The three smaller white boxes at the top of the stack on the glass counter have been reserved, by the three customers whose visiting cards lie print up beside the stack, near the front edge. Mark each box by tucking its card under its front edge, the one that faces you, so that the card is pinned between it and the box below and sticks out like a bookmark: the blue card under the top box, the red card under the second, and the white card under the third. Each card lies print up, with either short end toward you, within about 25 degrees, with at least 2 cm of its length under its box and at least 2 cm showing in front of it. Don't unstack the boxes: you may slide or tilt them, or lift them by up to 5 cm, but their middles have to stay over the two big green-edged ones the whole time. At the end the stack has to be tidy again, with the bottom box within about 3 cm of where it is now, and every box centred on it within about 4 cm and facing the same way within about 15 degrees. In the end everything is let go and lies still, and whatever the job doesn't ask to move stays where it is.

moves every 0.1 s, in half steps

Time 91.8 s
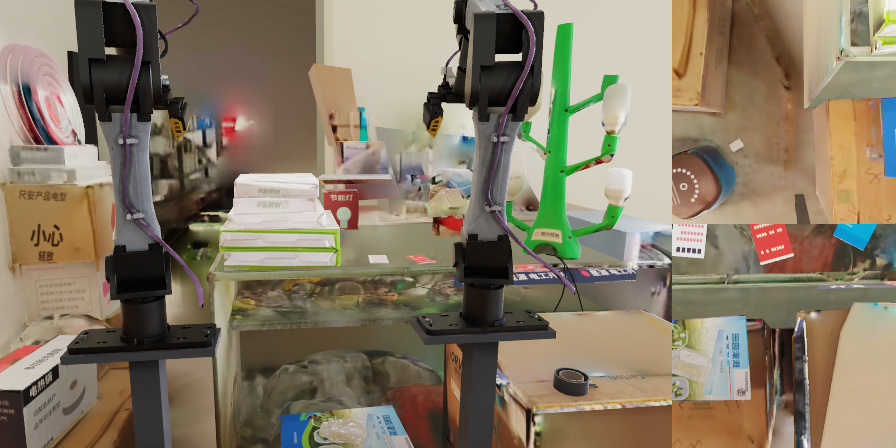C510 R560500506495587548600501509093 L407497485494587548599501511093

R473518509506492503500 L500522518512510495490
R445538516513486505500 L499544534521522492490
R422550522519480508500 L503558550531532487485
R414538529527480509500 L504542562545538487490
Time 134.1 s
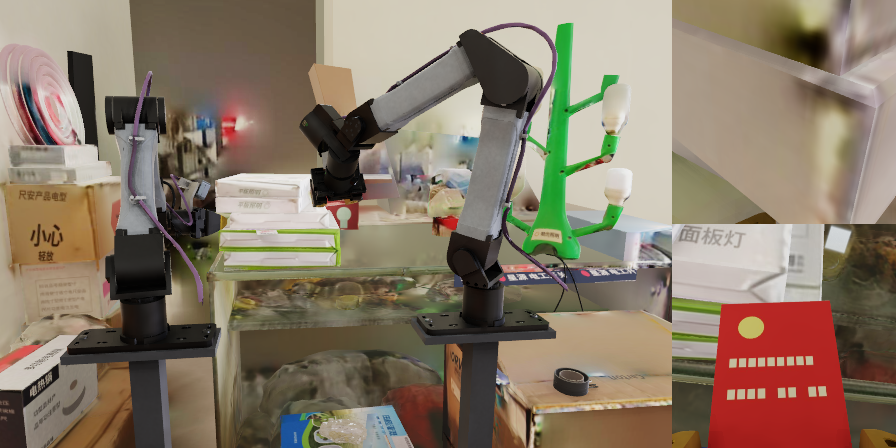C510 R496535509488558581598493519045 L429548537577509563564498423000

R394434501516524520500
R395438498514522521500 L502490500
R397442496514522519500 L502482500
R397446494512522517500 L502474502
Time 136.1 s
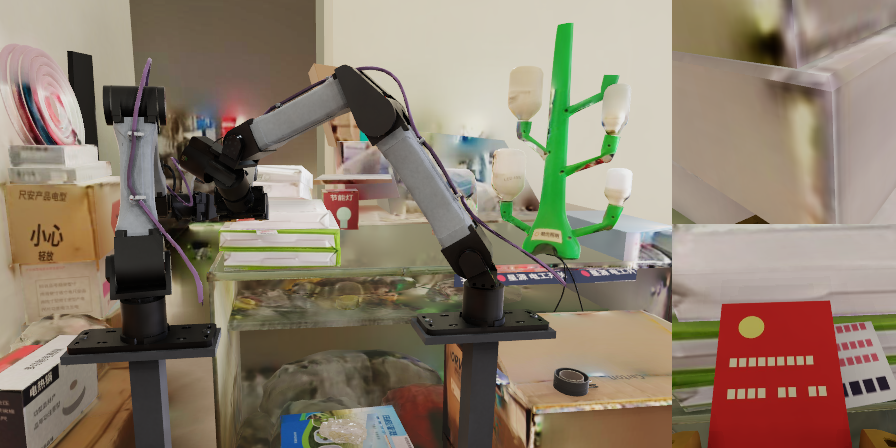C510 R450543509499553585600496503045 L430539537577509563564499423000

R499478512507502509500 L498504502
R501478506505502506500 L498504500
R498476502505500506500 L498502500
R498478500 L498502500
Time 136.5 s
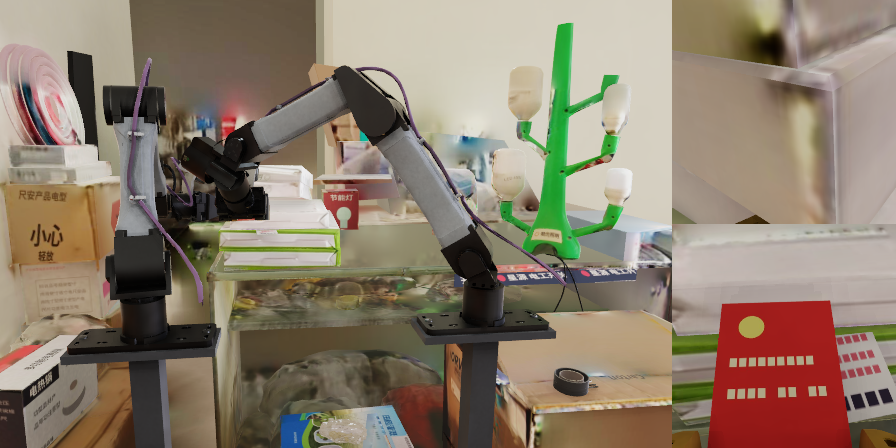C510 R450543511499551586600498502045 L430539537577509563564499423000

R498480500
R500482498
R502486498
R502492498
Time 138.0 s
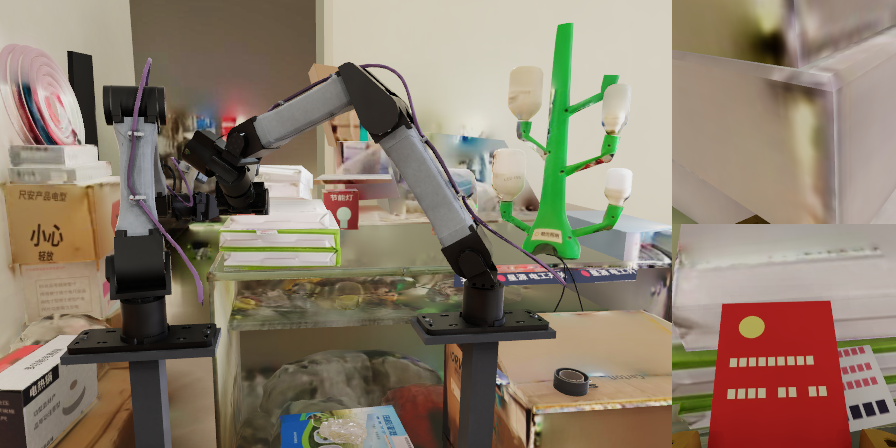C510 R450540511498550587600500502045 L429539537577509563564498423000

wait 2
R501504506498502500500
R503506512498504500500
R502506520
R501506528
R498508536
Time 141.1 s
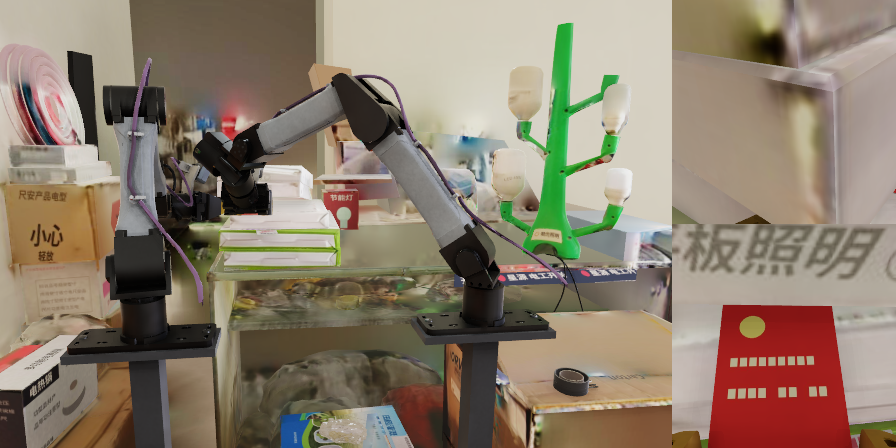C510 R450542524499551586600501500045 L429539537577509563564498423000

L498548498
L500558496
L501562494
L501548492
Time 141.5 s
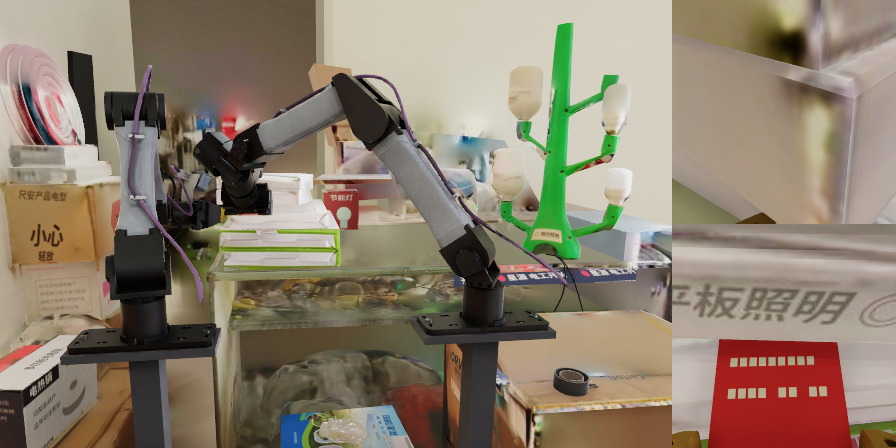C510 R450542524499551586600501500045 L429544538576510564564498423000

L503536492
R502500498500500498522 L503524492
R502500500500500498522 L505520491
R502500498500500500513 L503520492
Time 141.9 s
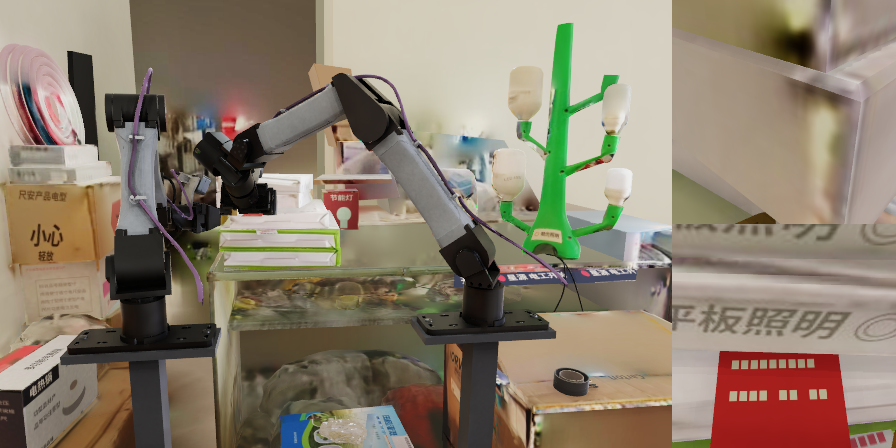C510 R450542524499551586600501500066 L429545538576509564564499423000

L503522492
L503520492
L503516494
R504498463 L484506480
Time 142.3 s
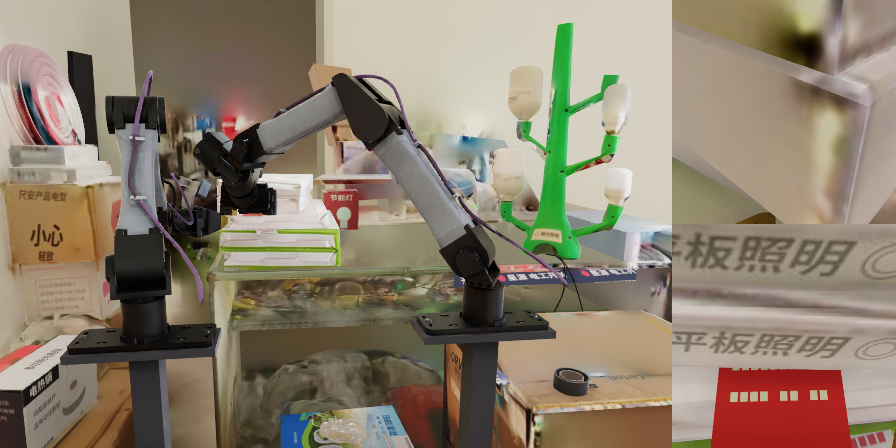C510 R450542524499551586600501500066 L429547537576509564564499423000

R505494427 L465502467
R541478432500484498509 L458490466
R573450442502468500509 L459480472
R596412478505458508513 L479468486492502497500
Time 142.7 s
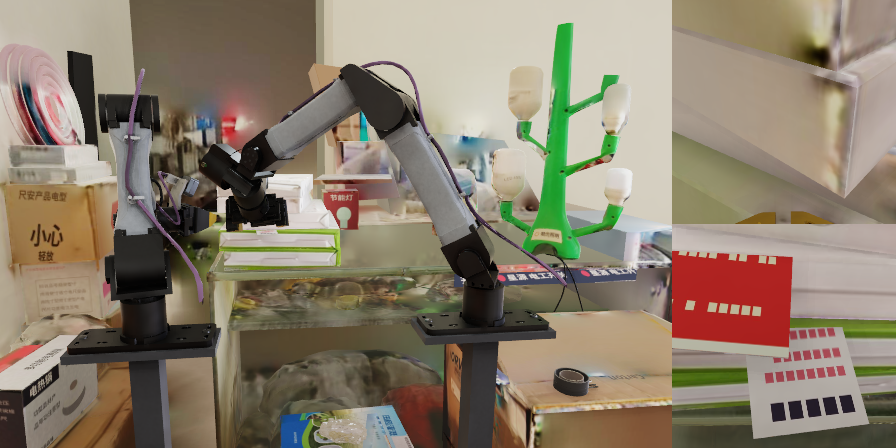C510 R458547513496555584599491510076 L423544534576507564564504424000

R583382510506450521509 L494462499487502495500
R573390527506444521509 L503468512483502494500
R569412523506438516505 L506470521483500494500
R562432520505432512500 L517484524481500494500
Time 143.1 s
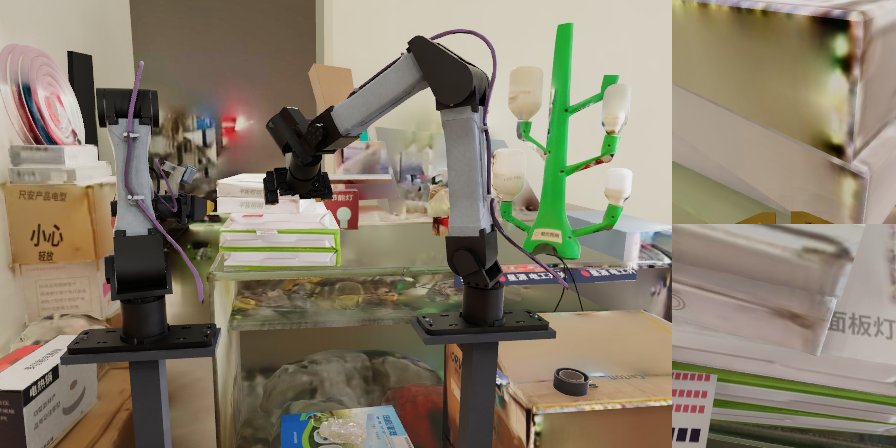C510 R475535517480554582597497526087 L422538535577506564564506423000

R558438518505428510500 L527498525481498494500
R549442525505426512500 L540506516481498494500
R541446530507426511500 L545508508481496494500
R503466532507438511500 L550508495481496494500
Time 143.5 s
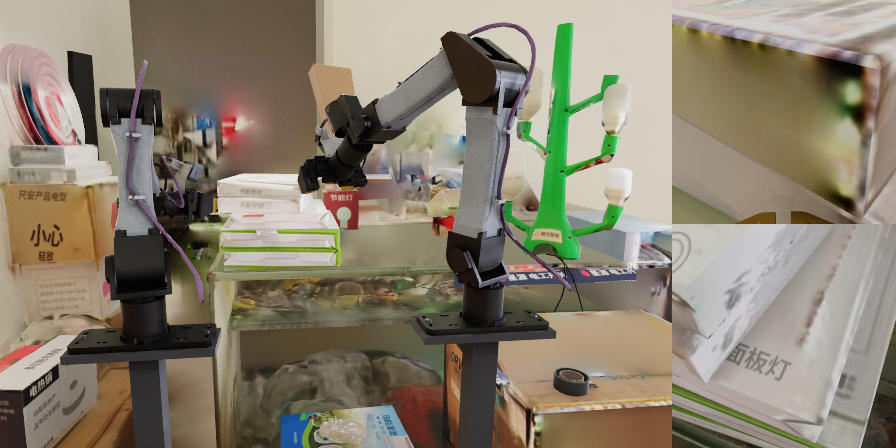C510 R492530528459556572587499550087 L425537538576507564564506423000

R471484531507450509500 L565508485481498494500
R446492525509462511500 L574508476483500494500
R442492528509470511500 L574508476485502493500
R456484524511480513500 L555508482485502495500
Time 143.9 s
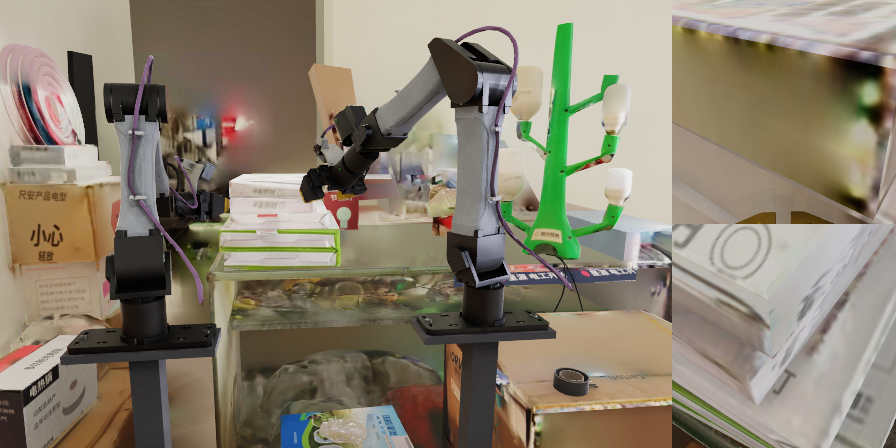C510 R488536531450559564579500562087 L433537535576507565565504424000

R465474528514486515500 L535508488485502495500
R474464523516490517500 L523508494485502495500
R478460516514490515500 L519508492485502495500
R479456512514492515500 L519508492485502495500
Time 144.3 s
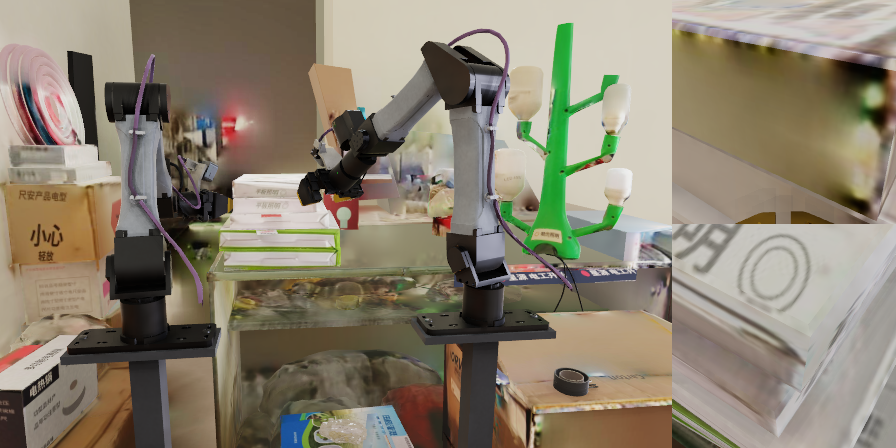C510 R487537533448558563578500563087 L434537535576507565565504424000

R481458510511492513500 L519508492485502495500
R483460510511492513500 L519510492487502495500
R483460508511492513500 L518510494488502497500
R485464508509494511500 L512512495490502497500
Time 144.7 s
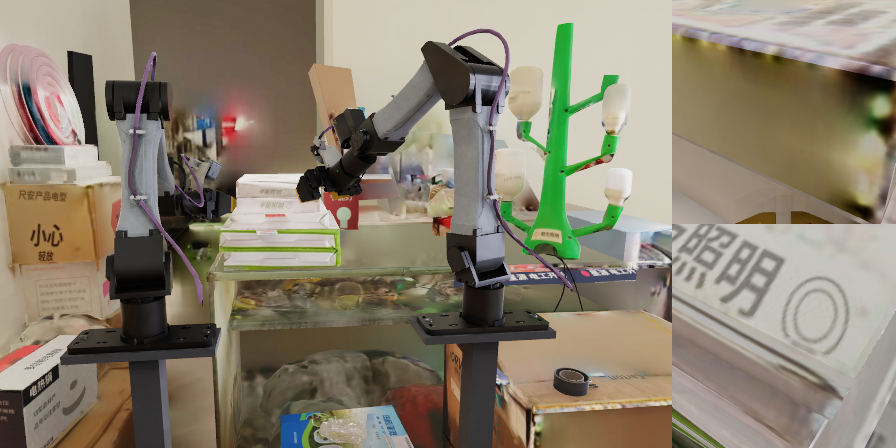C510 R485535534445554564576501565087 L436536535576508564564501423000

R488472505507496507500 L504512498492500499500
R494482503505496506500 L500512498494500499500
R498492500 L500512498
L500510500
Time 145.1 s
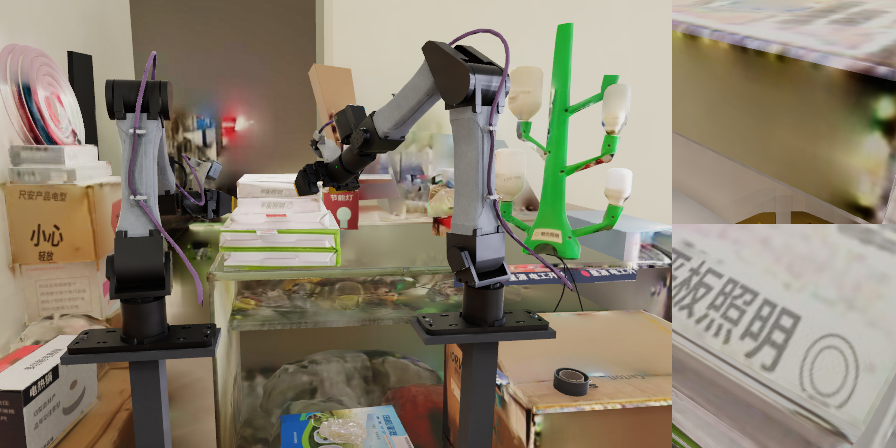C510 R484532535442551564575502566087 L436537535576509564564500423000

R504502498 L500510500
R504502496 L500508500
R504502496 L500508500
R504502498 L500506500
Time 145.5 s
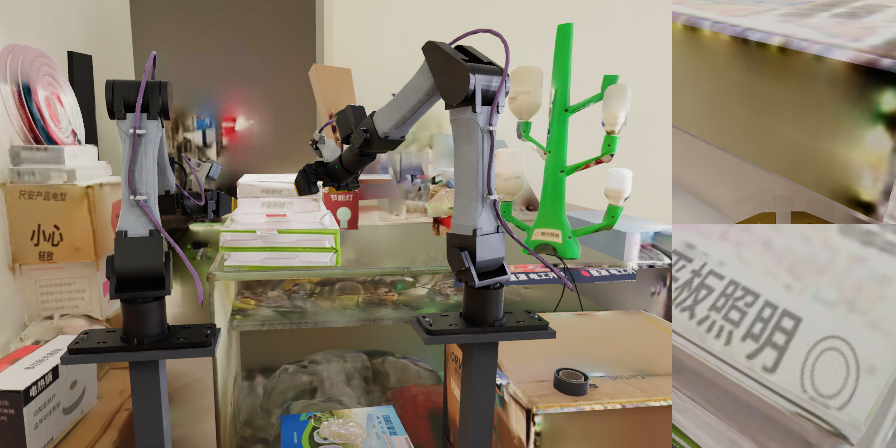C510 R484532535442551564575502566087 L436537534576509564564499423000

R504502496 L500506500
R504502498 L500506500
R504502498 L500504500
R504502498 L500504500
R504502498 L500504500
R502502496 L500504500
R502502496 L500504500
R502502496 L500504500
R502502496 L500504500
R502504496 L500504500
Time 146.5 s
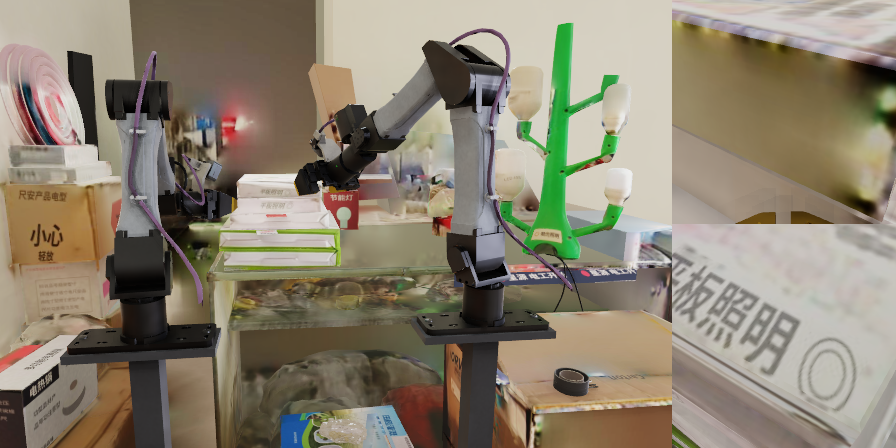C510 R484531535442550564575502566087 L436537534576510564564499423000

R502506498
R502506498
R502504498
R486504499 L469498475
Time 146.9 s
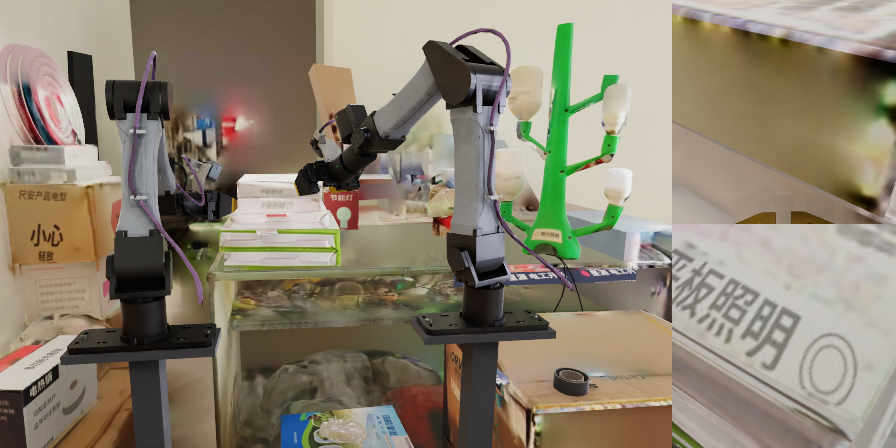C510 R484532535442551564575502566087 L436538534576510564564498423000

R472504499 L437490452
R462504500 L414482442
R452504501 L396458448506498503500
R441502498 L410448461511498505500
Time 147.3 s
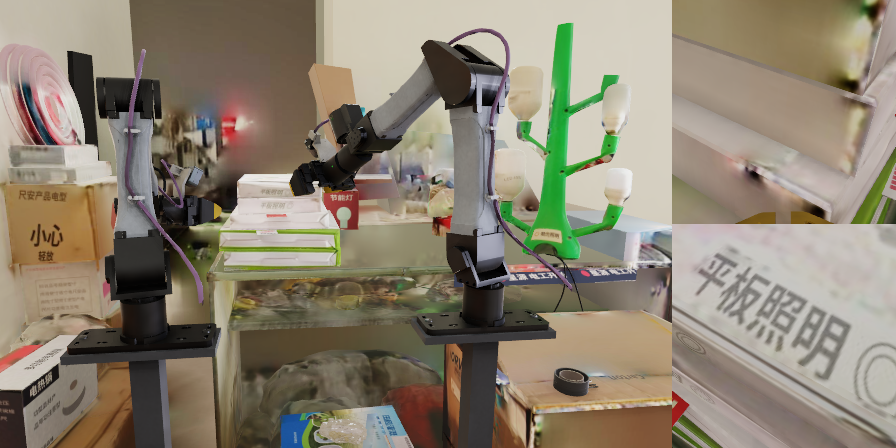C510 R481532533441551563574501568087 L428540528577511562563493423000

R437504496498506500500 L430446467513500505500
R439504494 L456454482513500505500
R437504490 L469456493513498507500
R451504495 L474456501513496509500
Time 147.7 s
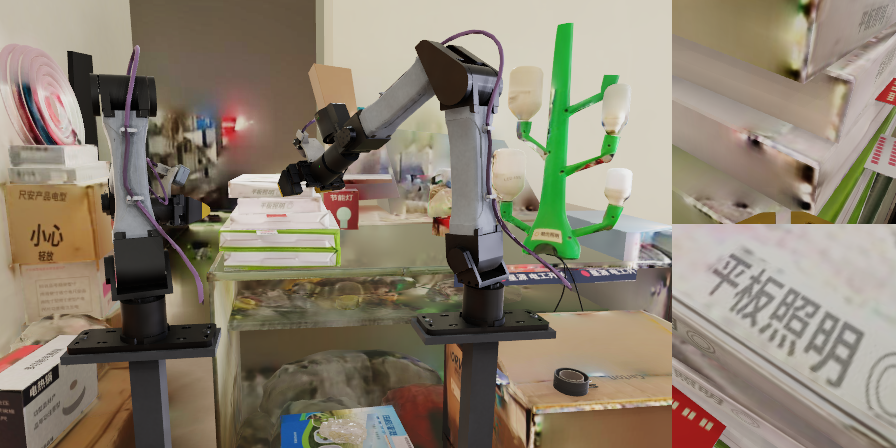C510 R475531531444551565575500566087 L422540523579510561561491422000

R464504502 L474454503513494509500
R470506505 L472452505515494509500
R472506505 L473450507515494509500
R472506505 L475456507515494509500
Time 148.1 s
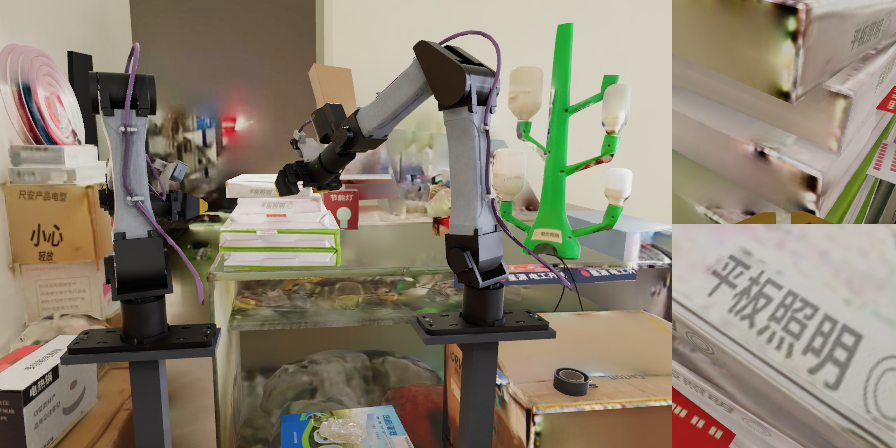C510 R474532531444551565576500565087 L421536524578510562562495422000

R476504502 L482474504509496505500
R484502500 L492494501
R490502499 L498504500
R494502501
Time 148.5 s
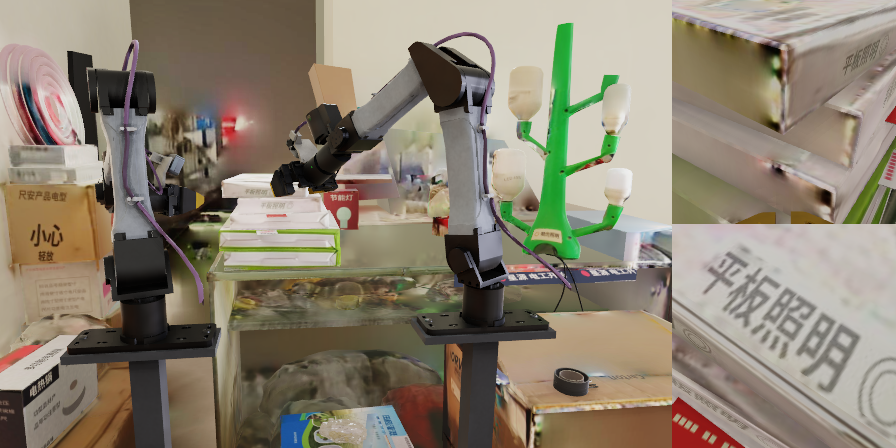C510 R472532532444551565576501565087 L419533524577509563563498423000

R496502500
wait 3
R538494482500502500500 L505512514
R579488464500506500500 L511520525
R620504476500520500500 L516530537
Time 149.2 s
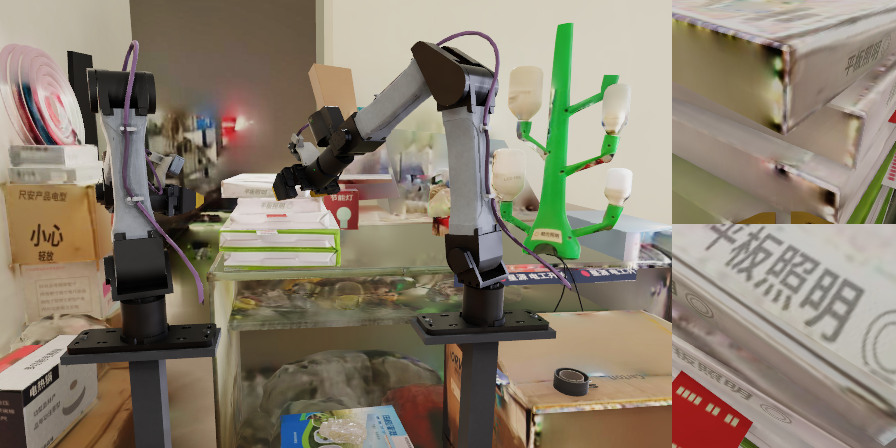C510 R475534528444553564576502565087 L419534525577509563563499423000

R647508499504534502500 L519538544
R660518530504548502495 L524536544
R663530540504552502495 L524528544
R663528540506556499494 L524518540
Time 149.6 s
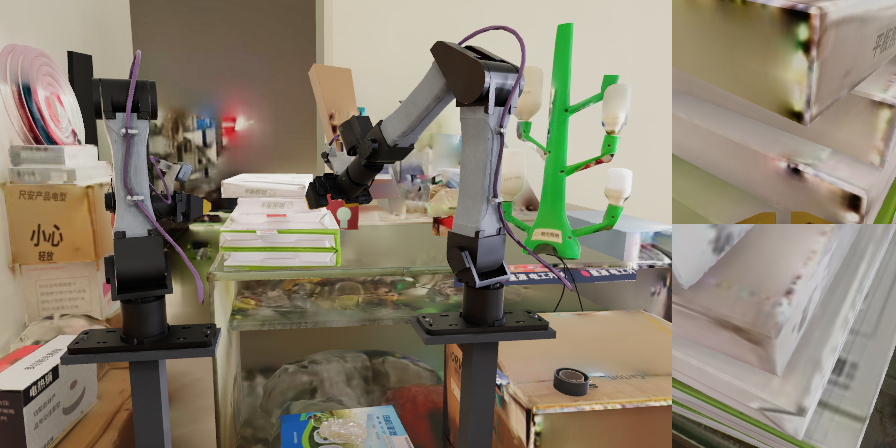C510 R492539529454555570584503554083 L422538529578509562562498422000

R663520540510556501495 L526512538
R665514540512558501494 L525510534
R665516538512558501500 L525510534
R664516536512558499495 L525512532
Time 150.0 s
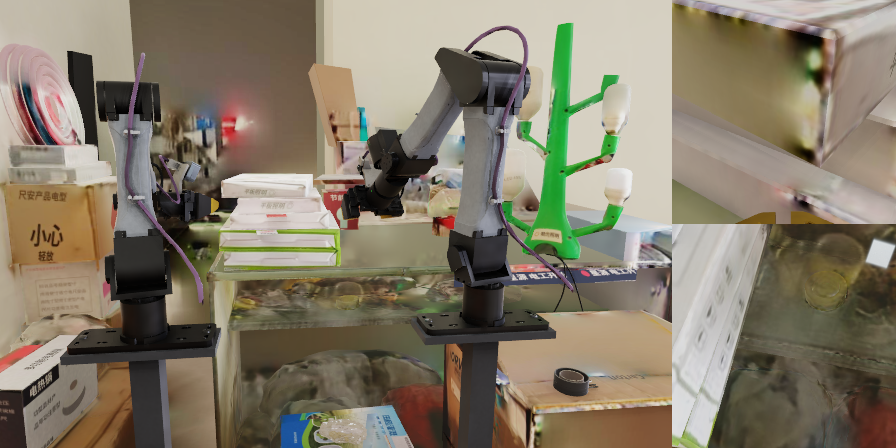C510 R517547536475555579596503529075 L426537533578509562562499422000

R664518534512556499500 L523514532
R666524532512556499494 L523514530
R666534530508556497500 L521514528
R665546526504556496495 L521514528
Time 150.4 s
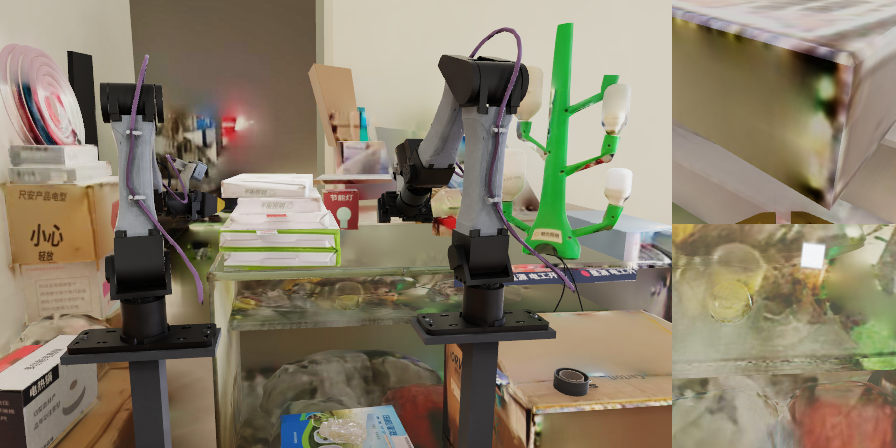C510 R536550541492552585600503508069 L428537535578509562562499422000

R663546524504556496500 L521514528
R665544520504558496495 L523512528
R665544518504558496500 L525510528
R653542519504554496495 L521508524
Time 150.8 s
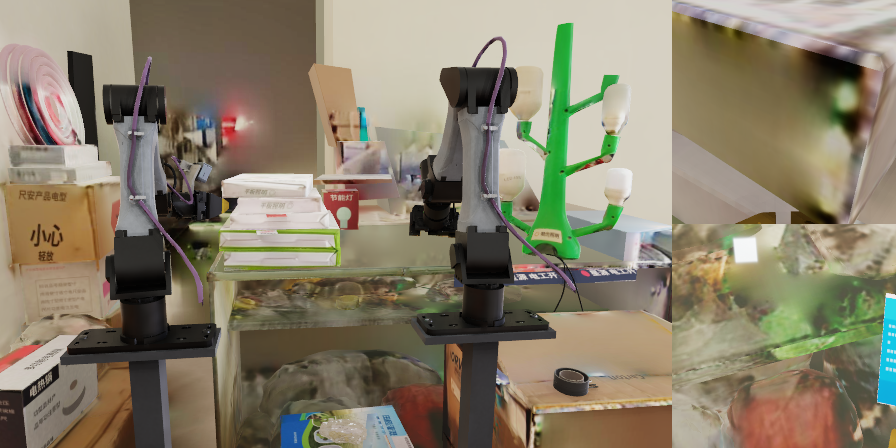C510 R560561546515555582598502481063 L430538537578510562563497422000

R643534524508550495500 L516506520
R607522529510538495500 L512502517
R579518528512526495500 L510502517
R555518525512518495500 L509500513
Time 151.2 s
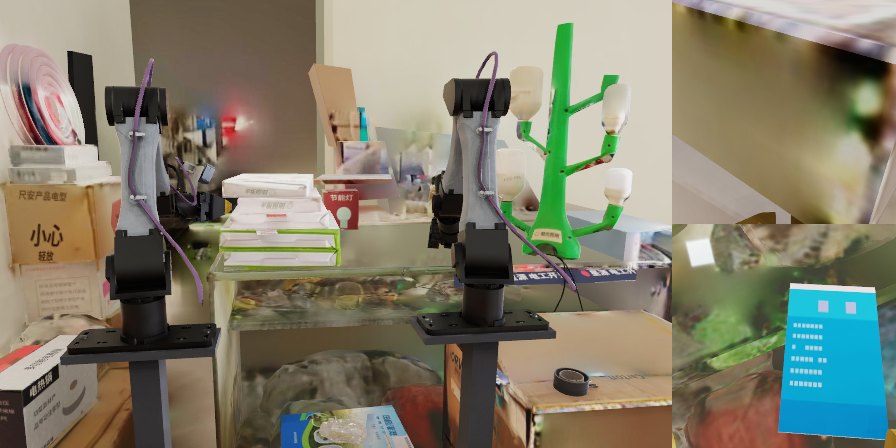C510 R572569551526555580595502468061 L432539539577510563563497423000

R546520521509516493500 L505498510
R543506512507514493500 L500496504
R541490506507514493500 L500496502
R540480500507514493500 L500496502
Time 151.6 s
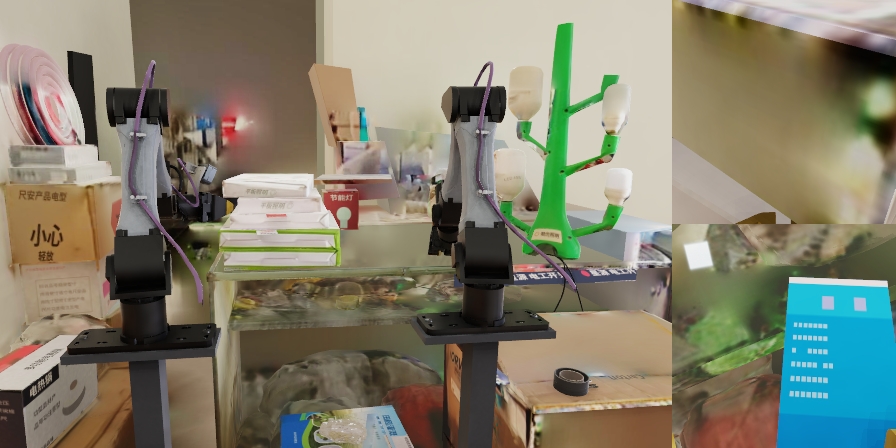C510 R573573553526554580595502467061 L432540539577510563564497423000

R538482498507514493500 L500496500
R540486496505514493500
R540488494503514494500
R533492493502512496500
